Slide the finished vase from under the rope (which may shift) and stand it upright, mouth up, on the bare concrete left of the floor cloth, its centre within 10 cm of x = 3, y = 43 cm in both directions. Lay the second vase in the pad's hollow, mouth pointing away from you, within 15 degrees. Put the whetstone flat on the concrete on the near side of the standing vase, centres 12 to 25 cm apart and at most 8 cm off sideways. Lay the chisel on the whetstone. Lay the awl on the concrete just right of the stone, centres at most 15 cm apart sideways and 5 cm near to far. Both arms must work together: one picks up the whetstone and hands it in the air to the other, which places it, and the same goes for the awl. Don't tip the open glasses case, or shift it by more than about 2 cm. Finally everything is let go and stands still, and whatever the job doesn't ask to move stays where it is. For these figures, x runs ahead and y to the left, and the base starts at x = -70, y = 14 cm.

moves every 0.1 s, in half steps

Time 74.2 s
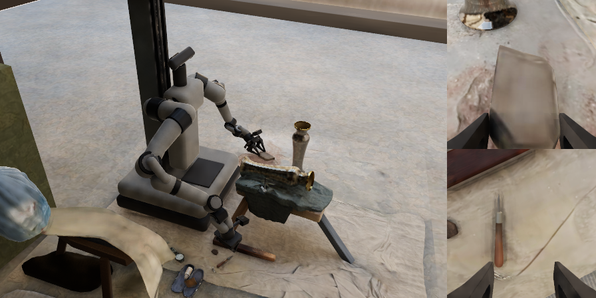C534 R504822534514598513570499429041e428720543 L554836724563548438431498428048e485739740

R466536506 L503534503
R469534504 L512522504
R468534502 L520518511
R469530504 L508520503
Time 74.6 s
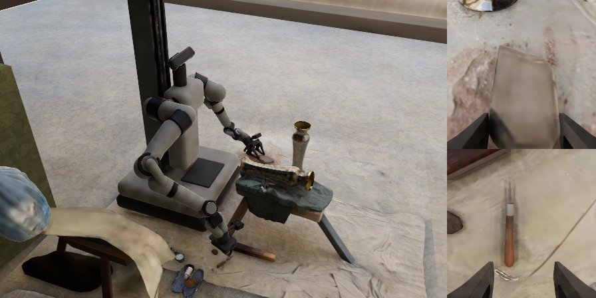C534 R499828534515598513570499429041e427721544 L554842726563547438431498428048e483748734

R476524504 L506516500
R484516504 L509508501
R486514503501500502494 L512502502
R486516503501500502494 L509504501
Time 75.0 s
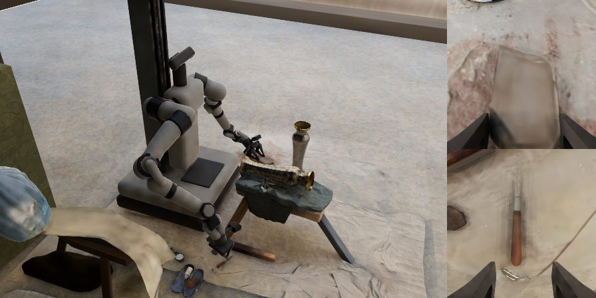C534 R497830534514598514570500428039e426722544 L554844726563547438431498428048e483752731

R484516504 L506506500
R484518504 L504508500
R487516505 L504508498
R488514503 L504508498
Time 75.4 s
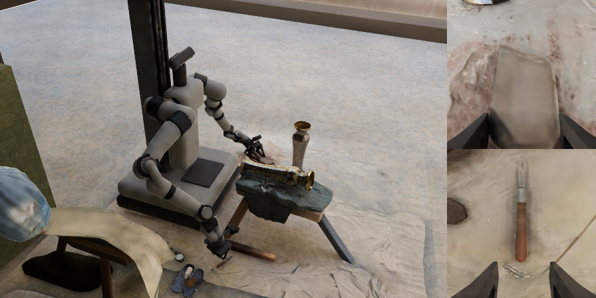C534 R494833533514598513569500428035e426723544 L555844726563545437430499429048e483754728

R493508505 L499508498501498502525
R495504504 L498506501501500502525
R498504505 L499506503501500502522
R499504507
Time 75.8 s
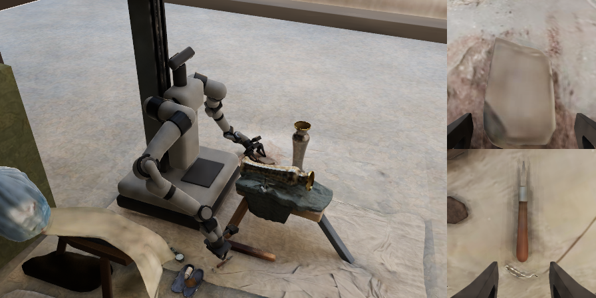C534 R494833533514598513569500428035e426723544 L554846726563546438431498428071e483755727

R498504505 L504498500
R496504506 L505496502
R496504506 L505496502
R499504507 L506496504
R499504507 L506496504
R499504507 L503498503
R497504508 L503498503
R497504508 L505498502
R499504507 L504498505
R499504507 L506496504
R499504507 L505496502
R496504506 L505496502
R496504506 L503498503
R499504507 L503498503
R499504507 L503498503
R496504506 L504498505
R496504506 L505496502
R499504507 L505496502
R499504507 L504498505
R497504508 L503498503
R496504506 L503498503
R497504508 L504498505
R499504507 L503498503
R499504507 L505496502
R497504508 L505496502
R497504508 L503498503
R499504507 L503498503
R499504507 L503498503
R496518506498500505500 L503488503
R494532502493502509500 L503478501
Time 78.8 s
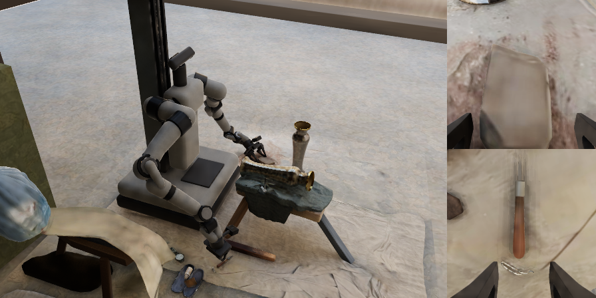C534 R494835531512599510569499428035e426724545 L555844724563545437430498428071e483753729

R491550504491502515500 L500462506
R493558509491502515500 L496454512
R496548512496502510500 L496452512
R503532512 L498452512
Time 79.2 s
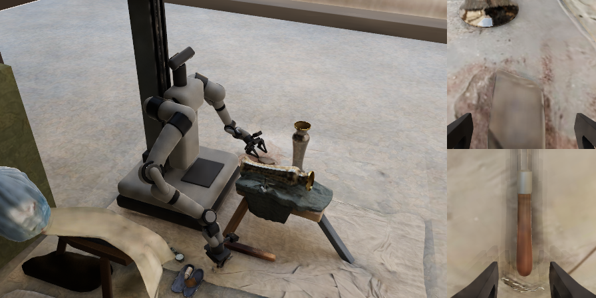C534 R492844531505600504568499427035e429733548 L555835724563545437431498428071e484742739

R502520506 L497464508
R498516505 L496472506
R501508508503498501464 L499486507
R501504508503498501464 L500496504
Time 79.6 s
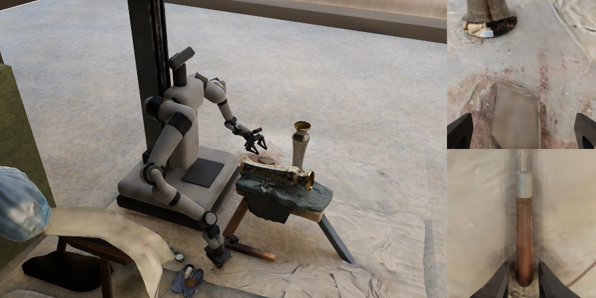C534 R492846531504600504568500426016e430735549 L555831724563546437430498429071e486735742

R500502506503498501480 L500500504
R500502506502498499489
R500502506502500499489 L500500504
R502502504500500500489 L500500506
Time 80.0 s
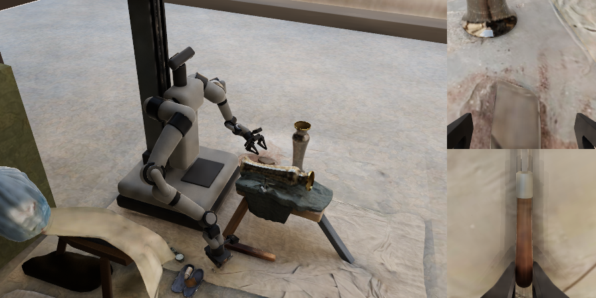C534 R492846532505600504568500427011e430734549 L555831724563546437430498429071e486735742

R502476506504498498490 L507486486498500494500
R502452506507498495490 L512470467494500490500
R512418504511496491490 L521448440486504482500
R524394496514494486490 L525434425484506476500
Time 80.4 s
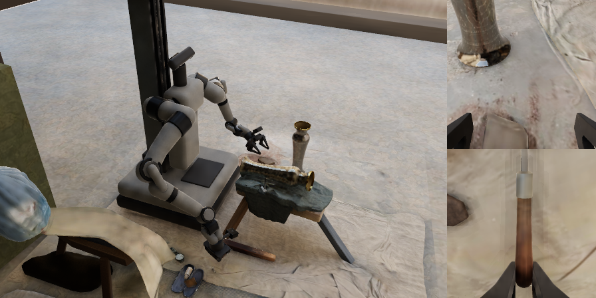C534 R493837534508599512569503427011e427727546 L557824715566536434429500429071e487734742

R551386492518492482490 L529426417482506473500
R564392493520490479490 L533422413482506471500
R575404504524490479490 L534422415482504471500
R583412512528488478490 L533422411482504471500
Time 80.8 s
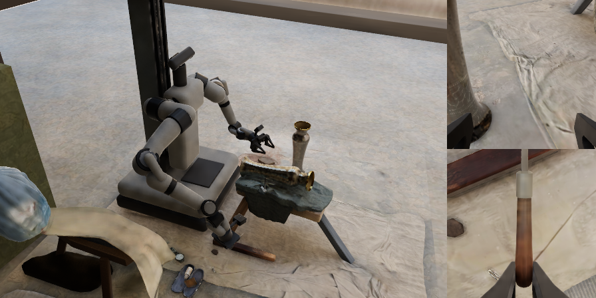C534 R507815532522594526574502432011e427716542 L562810697567515428426505432071e487735741

R587414507527488476490 L535420412482506471500
R584416505526492479490 L538418413479506470500
R585416513530490477490 L537416411479504470500
R590414513529488475490 L533418411480502472500
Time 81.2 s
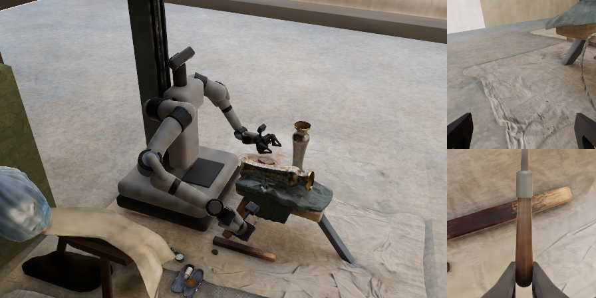C534 R523798532534583544578501438011e431717542 L568794679565491424425511435071e488740738

R588414509527490476490 L528418411480504473500
R590412515529490475490 L526418410483504475500
R591410517529488475490 L519420408485502480500
R589410517528488473490 L514420408486502482500
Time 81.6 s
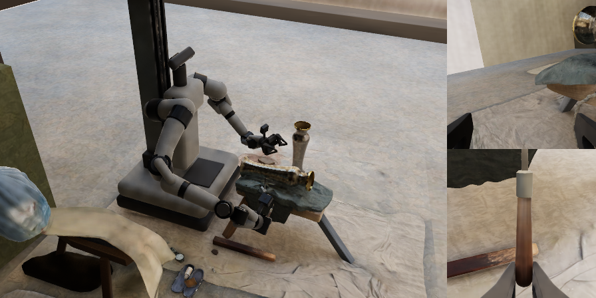C534 R540781532543567560582499442011e441723544 L571779660559473424425515436071e488747733

R588406529530488473490 L506422409489502483494
R583406539532488472490 L502422410489500485494
R575410551532486472490 L495420409491500489492
R567414559531486470490 L491424409494500492495e488534470
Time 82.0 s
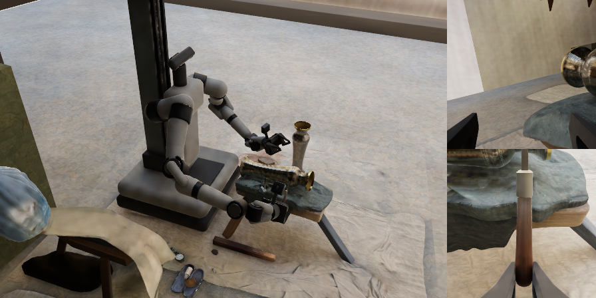C534 R556764539549544575585495447011e453727547 L571764641556463425426519436062e489752727

R556420572529486471490 L482428408496502495493e482538466
R548424580530486473490 L479430411494500496495
R537428591530486473490 L476436410497500497493
R532428604529486471490e511524517 L477432408497500497495
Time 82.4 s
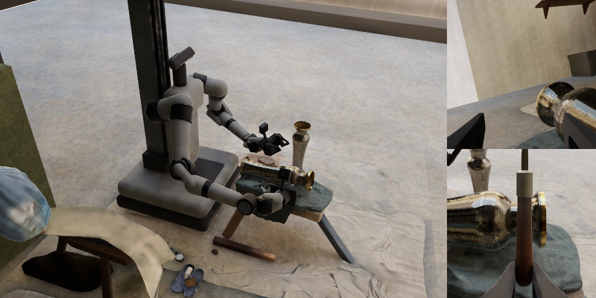C534 R565748554549518585587489452011e459732551 L566751621554461425426519436053e487758720

R521440593524488475490e505520513 L486430424496500495492e487540443
R512464577519492484490 L489442437496500495495e480542441
R511466569519492484490 L488458444
R508476555514492488490 L489474461
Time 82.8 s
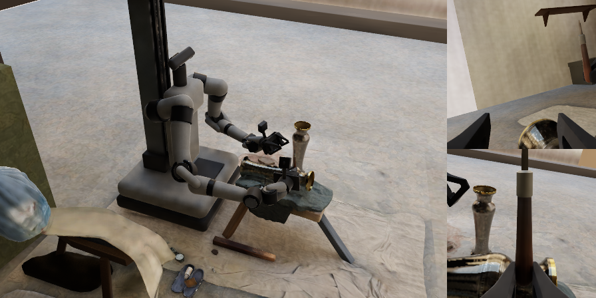C534 R569740568546501589588484455011e460735554 L563741608554459426426519436046e485764710

R507476553513494488490 L491470463497502499495e493518462
R507472553513494488490 L492464460497500497495e490522454
R504472557514492488490 L490464461
R504478546513494488490 L488476466
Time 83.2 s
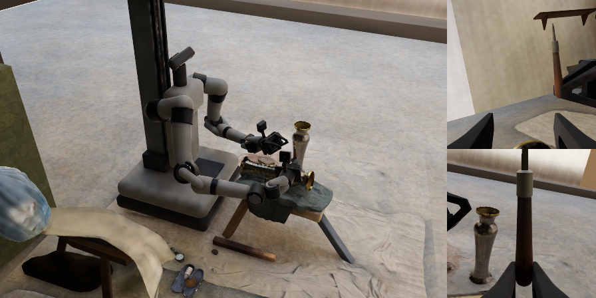C534 R570736576543491590588481456011e461739556 L562735601553458427426519435042e484767703

R503482538510496492490 L494478474
R501488528506496493490 L497482486e490510476
R499488524504496494490 L498486490498500496500e486512476
R500490522505498496490 L497492486
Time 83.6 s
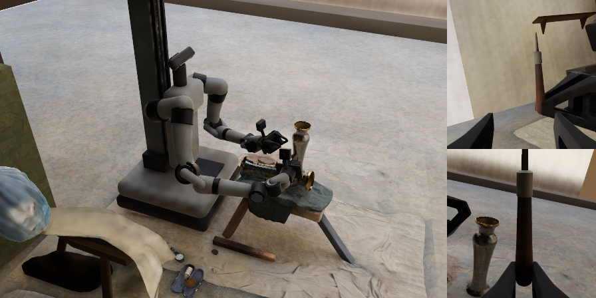C534 R571734580542486590588480456011e462740558 L561731598552456427427520435042e484768698

R501490523507496495490 L497494486
R499488524507496495490 L497496486
R498488522505496496490 L497494486
R498492520505496496490 L497492486e492508481
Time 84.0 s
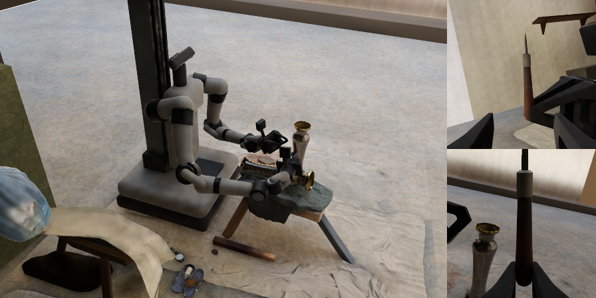C534 R572733583540483590588479457011e463741559 L561730595552456427427520435042e483769696

R499490520505496496490 L497494488e490508480
R498492516 L497500493
R497494510 L498506496
R497496508 L497504497
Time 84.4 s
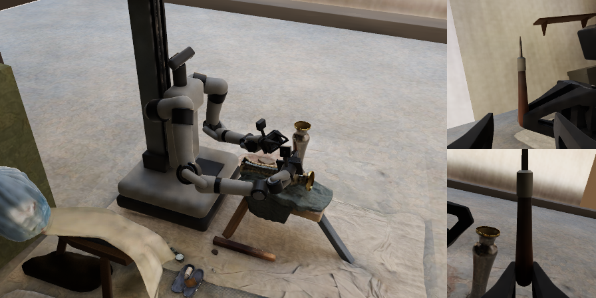C534 R572732584540482590588479457011e463741559 L561729595553455428427520435042e483770694

R497496508 L497504497
R497496508 L497506497
R497496508 L497506497
R497496508 L497506497
R497496508 L497504497
R498498505 L497504497
L497504497
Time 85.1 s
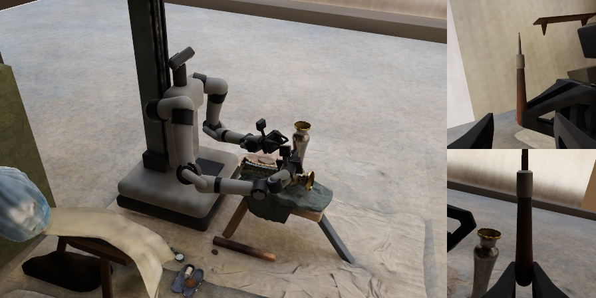C534 R571732585539481590588479458011e463742559 L561729595553456427427520435042e483770694

L497504497
L497506497
L497506497
L497504497
L497504497
L497506497
L497506497
L497506497
L497504497
L497504497
L497504497
L497504497
L497504497
L497506497
L497506497
L507494484
L516484472
L523474462
L523470467
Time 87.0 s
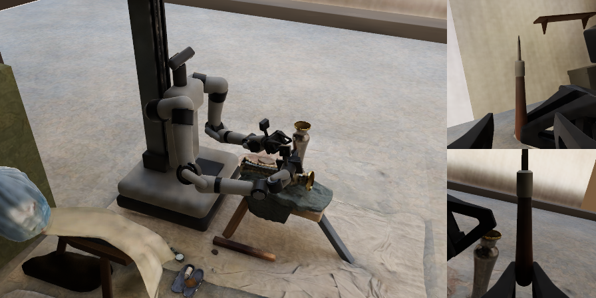C534 R571732585539481590588479458011e463742560 L564726590553456427427519435042e486769689

L516476472
L512482476500500500500e509500470
L511488478e504500472
L505492487
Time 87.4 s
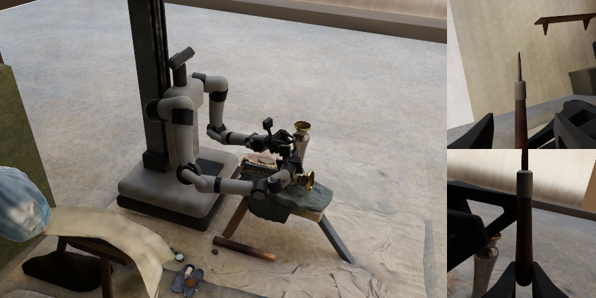C534 R571732585539481590588479458011e463742560 L567722586553456428427519434042e488769684

L504496490
L505496487
L507494486
L507492486
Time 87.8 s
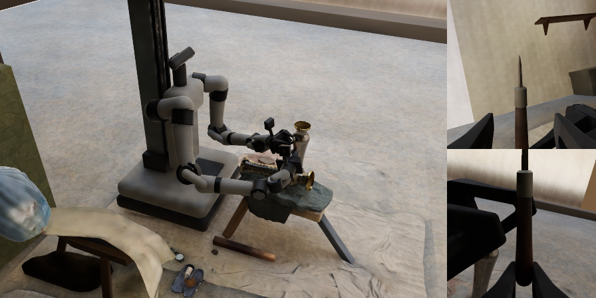C534 R571732585539481590588479458011e463742560 L568721584553456428427519434042e490768682

L507494484
L504496488
L500498494502502499460
L498500496503502501460
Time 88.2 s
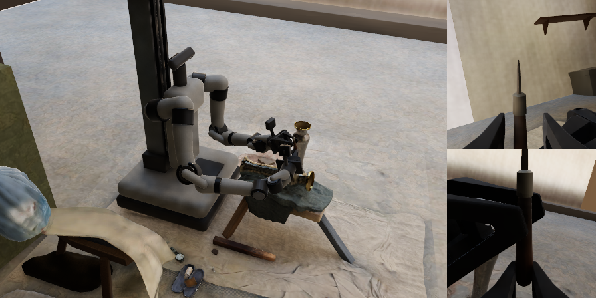C534 R571732585539481590588479458011e463742560 L569721583554456428427519434017e491768681

L499500498502502499474
L496500495500502500492
L496500495500502500492
L496500495500502500492
L494500496
L494498496
L494500496
L496500495
L496500495
L494500496
L494500496
L496500495
L496502495
L496500495
L494500496
L494498496
L496500495
L496500495
L496500495
L496500495
L494500496
L494498496
L494500496
L496500495
L496500495
L496500495
L494498496
L494498496
L496500495
R500500500500500500525 L496502495
R500500500500500500525 L496500495
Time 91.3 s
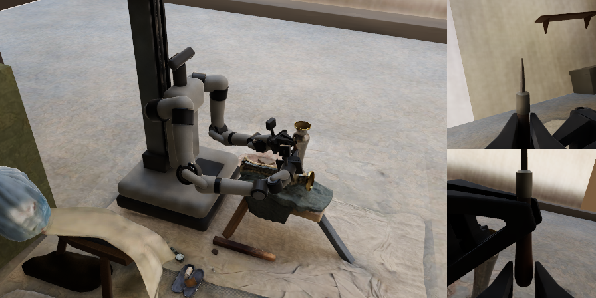C534 R571732585539481590588479458023e463742560 L569721582554457428427519435008e491768681

R500502500500500500520 L497500497
hold
hold
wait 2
R495504489 L509498522
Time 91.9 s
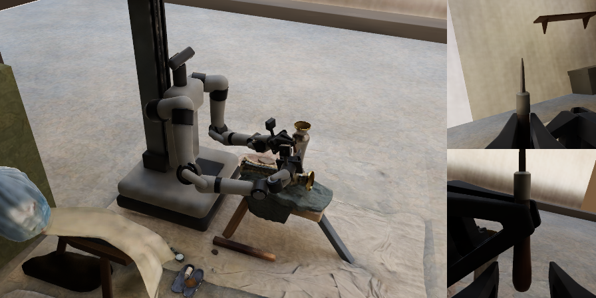C534 R571731585539481590588479458034e463742560 L569721582553457427426519435008e491768681

R492506480 L518496544
R487508469 L527502567503498501492
R484506461 L525518567
R484512457500504500500 L524524568504500505492
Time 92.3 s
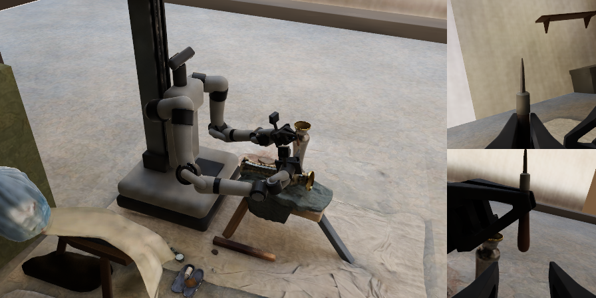C534 R569731582538480590588477458034e462742559 L574720594553458427426519435008e490768687

R489512468 L514518544
R486514467498506501500 L508526540507500506492
R481512458498506501500 L509542548509500511492
R477512449498508501500 L515552563512496513492
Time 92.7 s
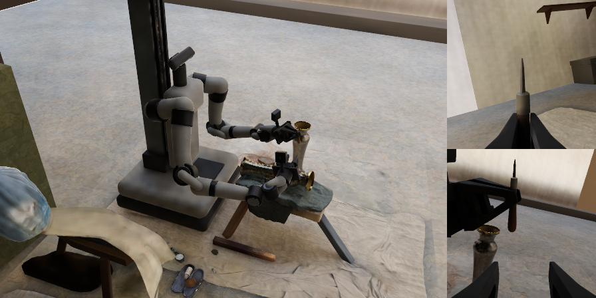C534 R567733576541481589587478455034e459742558 L577725604556463426426518435008e487769694

R483510464 L508542540508498510492
R483512468499508503500 L504542537508498510492
R477510464498512501500 L505552543512498513492e485494547
R475512456496514502500 L507564553515498515492e482492555
